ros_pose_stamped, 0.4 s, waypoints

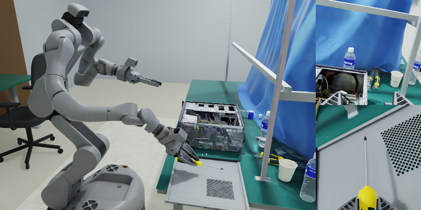R 670 -273 63, 70 16 -69, -22 -88 -42, 20. L 442 7 356, 97 -8 -25, -4 -99 16, 58. Base. Camera 663 -1264 703, -16 93 -34, 99 17 0
right_pose: {position: {x: 0.6704, y: -0.2731, z: 0.0627}, orientation: {x: -0.902, y: 0.184, z: -0.357, w: 0.159}}
right_gripper: {position: 0.0199}
left_pose: {position: {x: 0.4416, y: 0.0070, z: 0.3556}, orientation: {x: 0.789, y: 0.032, z: 0.609, w: 0.074}}
left_gripper: {position: 0.0581}
base: {forward: 0.0000, left: 0.0000, turn_left: 0.000}

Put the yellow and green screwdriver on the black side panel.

right_pose: {position: {x: 0.6701, y: -0.2710, z: 0.0605}, orientation: {x: -0.901, y: 0.184, z: -0.356, w: 0.164}}
right_gripper: {position: 0.0090}
left_pose: {position: {x: 0.4419, y: 0.0069, z: 0.3554}, orientation: {x: 0.789, y: 0.032, z: 0.609, w: 0.075}}
left_gripper: {position: 0.0598}
base: {forward: 0.0000, left: 0.0000, turn_left: -0.001}
